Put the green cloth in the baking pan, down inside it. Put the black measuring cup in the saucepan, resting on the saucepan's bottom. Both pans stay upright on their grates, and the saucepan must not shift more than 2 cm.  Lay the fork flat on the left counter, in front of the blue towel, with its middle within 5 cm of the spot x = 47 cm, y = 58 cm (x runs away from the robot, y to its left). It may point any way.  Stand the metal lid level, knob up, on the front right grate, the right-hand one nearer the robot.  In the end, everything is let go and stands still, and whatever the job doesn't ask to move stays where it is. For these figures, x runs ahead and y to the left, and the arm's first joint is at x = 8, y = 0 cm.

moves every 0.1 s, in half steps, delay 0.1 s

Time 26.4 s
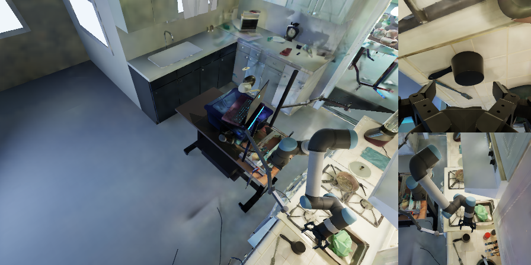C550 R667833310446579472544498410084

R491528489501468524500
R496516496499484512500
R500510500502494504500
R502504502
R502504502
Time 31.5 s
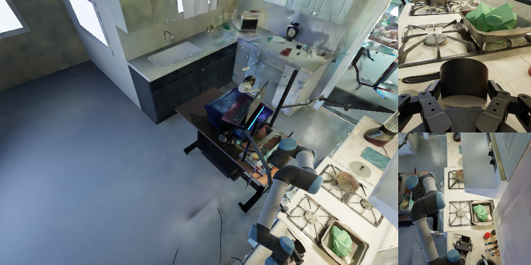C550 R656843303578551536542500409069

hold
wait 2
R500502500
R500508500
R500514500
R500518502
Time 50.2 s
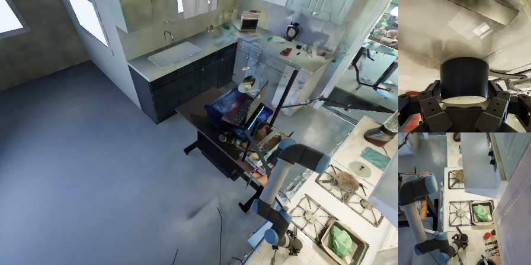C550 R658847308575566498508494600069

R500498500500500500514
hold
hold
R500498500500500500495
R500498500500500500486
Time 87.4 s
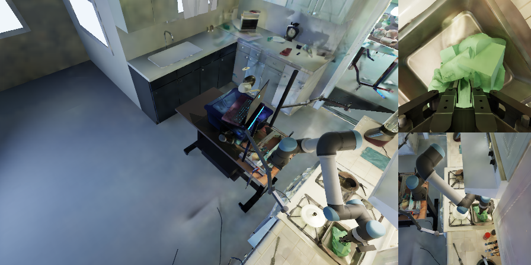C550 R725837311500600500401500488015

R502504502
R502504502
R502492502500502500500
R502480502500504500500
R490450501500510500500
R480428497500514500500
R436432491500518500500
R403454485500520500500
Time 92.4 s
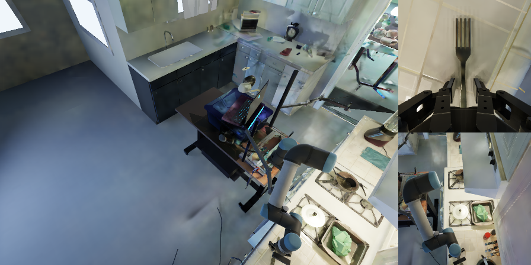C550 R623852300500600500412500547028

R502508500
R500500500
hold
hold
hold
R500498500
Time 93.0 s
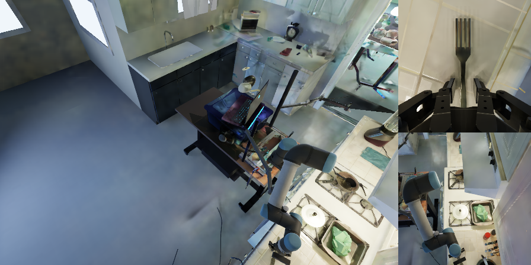C550 R623852300500600501412500547028

R500496500
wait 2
R500496500500500500472
R500496500500500500472
R500496500498500500473
R500490498498500502489
R500490498498500502490
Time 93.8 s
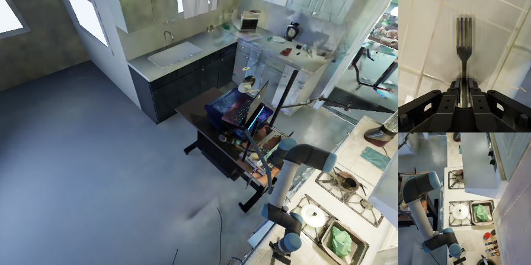C550 R623852300501600501412501547010

R500500500500500500500
hold
R502502500502500498514
R502496500
hold
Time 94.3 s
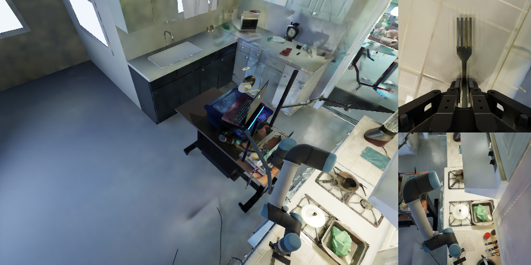C550 R623852300501600501412501547015

R502498500500500500490
R502498500498500500486
R502498500498500500488
hold
hold
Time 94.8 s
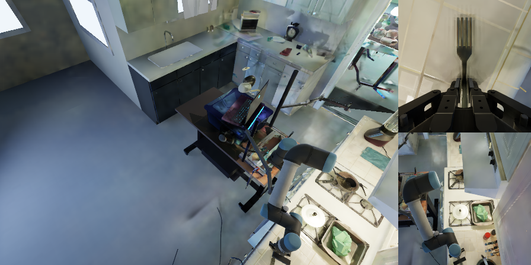C550 R623852300501600500412501547010

hold
R500498502500500500490
R500496502500500500490
R500496500500500500490
hold
R500492500
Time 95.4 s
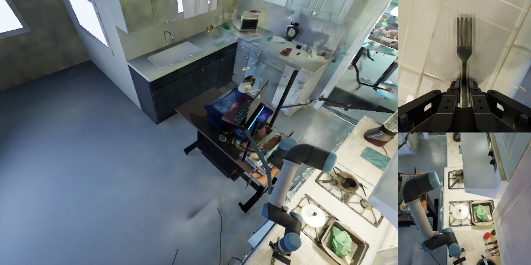C550 R623851300501600500412501547010

R498484500
R500480500
R498480498
R498486498
R498490496
R498494496
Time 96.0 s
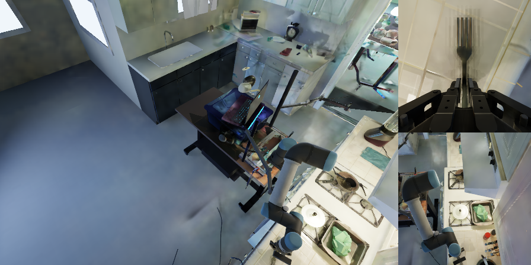C550 R623849300502600501412501547010

R498494498
R498496498
R498496498
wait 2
R506488504
R512480509
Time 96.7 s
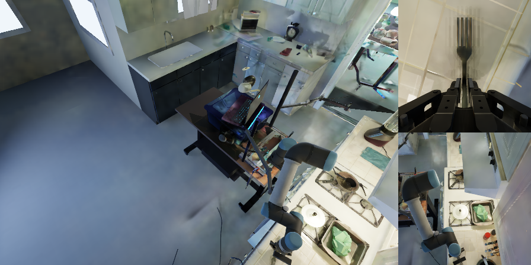C550 R623848300501600500412501547010

R533454528
R548438541
R575420564500502500490
R590418577
R607428592502504500490
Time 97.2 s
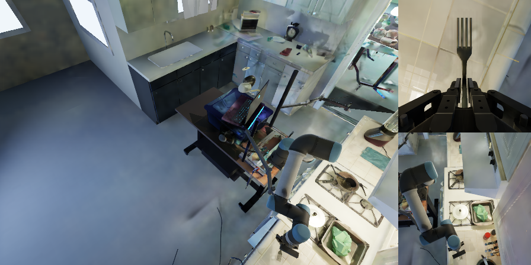C550 R633835308501600500412501548010

R613442596
R619466601
R620480605500502500490
R620496605
R620500605500504502490
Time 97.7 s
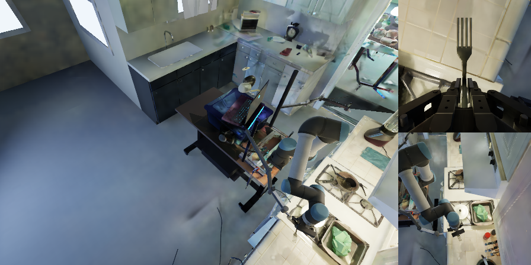C550 R659824331501600500413501549010

R620504605
R620504607
R620506607
R620504605500504500490
R620504605
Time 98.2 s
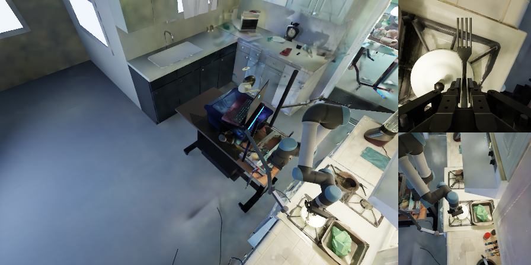C550 R686825354500600500414500550010

R620504605
R620506607
R620506607500502500490
R620506607
R620506607500504500490
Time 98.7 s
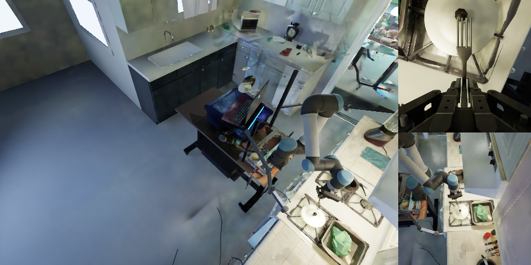C550 R714825378500600500414500552010

R618506607
R618506607
R618506607502502500490
R618506609
R616508608502504502490
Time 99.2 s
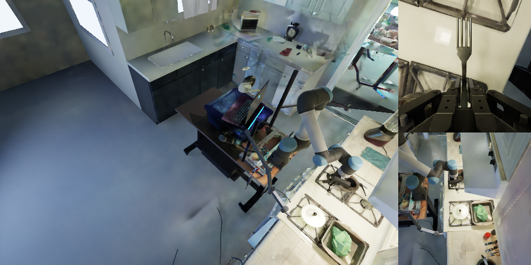C550 R741825401501600499415501553010

R618506607
R618506605
R618504605
R619506603500504500490
R621504603
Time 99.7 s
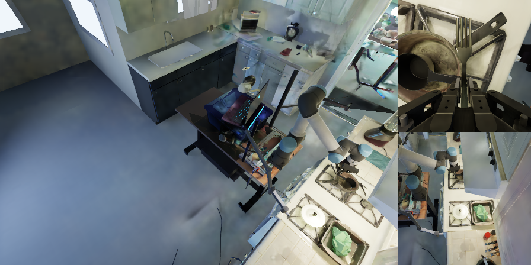C550 R768826426500600500416500554010

R621506603
R620504605
R619506603500502502490
R619506603
R619510603500504502490
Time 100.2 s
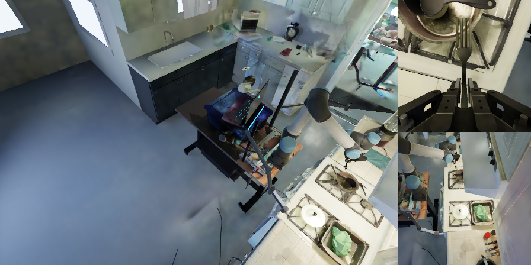C550 R796826449500600500417500556010

R618512605
R616522604
R617528602
R613542600500504500490
R611548598
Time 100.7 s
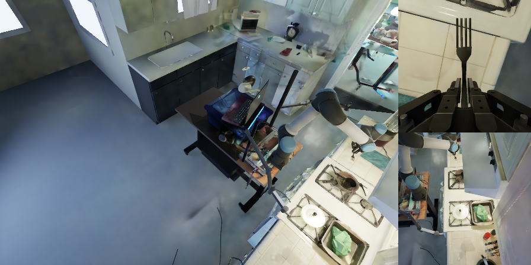C550 R823829472500600500418500557010

R597558589
R590562581
R574568568500502502490
R569570562
R546556543
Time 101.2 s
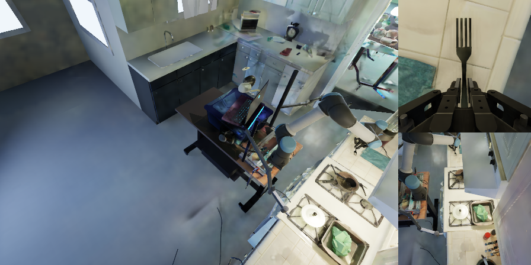C550 R845841491500600500419500558010

R529542528
R511522513
R506514506
R500508502
R498508502
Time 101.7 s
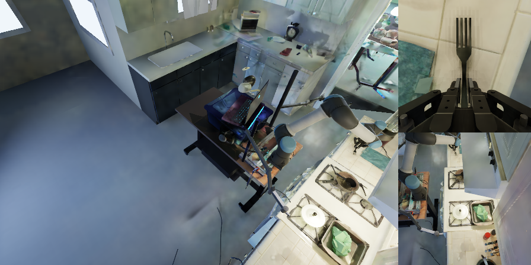C550 R850847496500600500419500559010

R498508502
R498506502
R498504500
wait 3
R500508500
R500514500
R500518500
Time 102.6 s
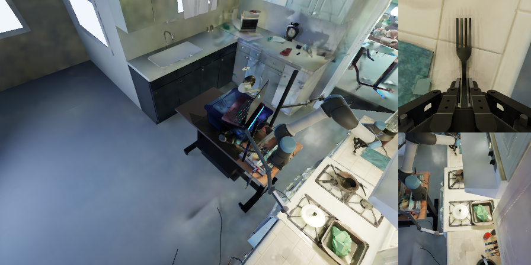C550 R850848496500600500419500559010

R498518500
R498512500
R498506500
R498502500500502500525
R498500500500502500525
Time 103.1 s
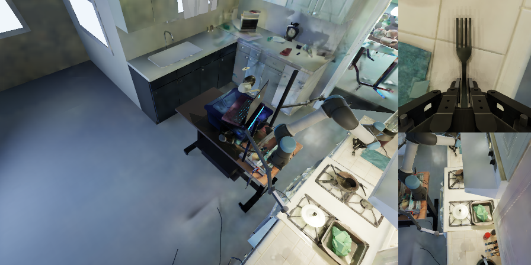C550 R850851496500600500419500559010

R500500500500500500525
R500498500500500500513
hold
hold
hold
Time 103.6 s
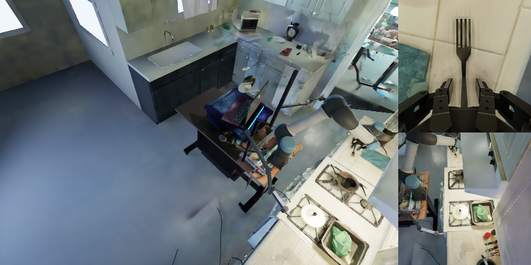C550 R850851496500600500420500559035

R502486500500500500505
R502476500500500500505
R500446500500500500517
R500422500500500500512
R492400502500500498526
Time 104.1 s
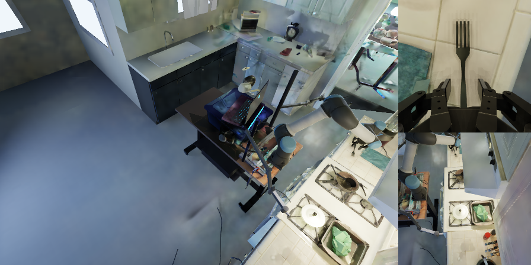C550 R849846496499600500420499559046

R486396501500500498515
R474398503500500498527
R470406502500500500514
R474430503500500498516
R482452501500500498505
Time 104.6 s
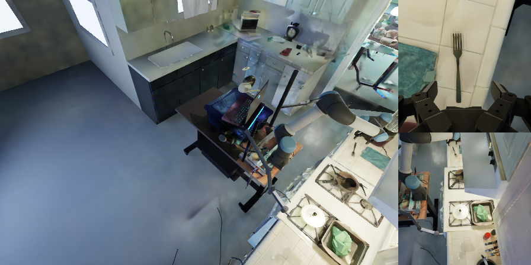C550 R844825496499600500420499559080

R492478502
R498488500
hold
hold
hold
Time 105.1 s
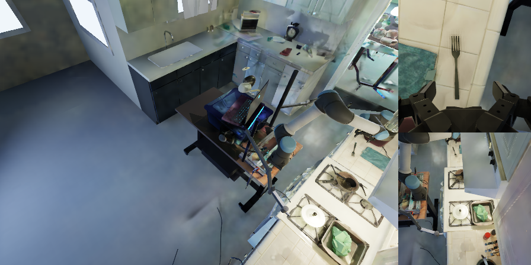C550 R843821496500600500420500559084

hold
hold
hold
hold
hold
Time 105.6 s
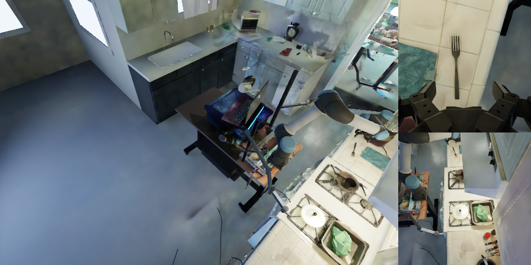C550 R843821496500600500420500559084

hold
hold
hold
hold
hold
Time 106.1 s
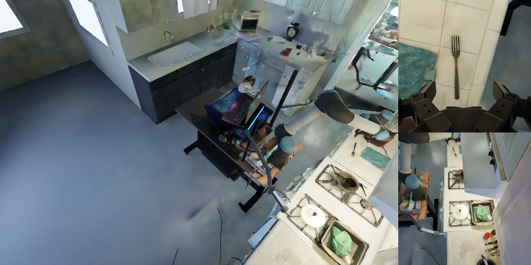C550 R843821496500600500420500559084

done
